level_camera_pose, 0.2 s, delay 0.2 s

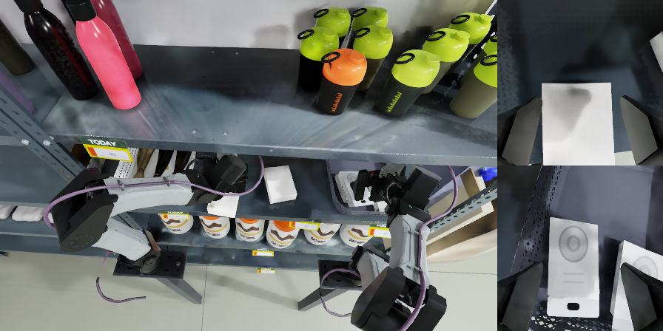R 378 708 417, -15 46 87, 99 0 17, 87. L -69 738 450, 14 61 78, 98 2 -19, 87. Camera 820, 0 83 56, 100 0 0
R594677354485546587599500517087 L483685362514561578598502481087

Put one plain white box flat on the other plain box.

R593677353486548587599500516087 L482684364512563576599501483087
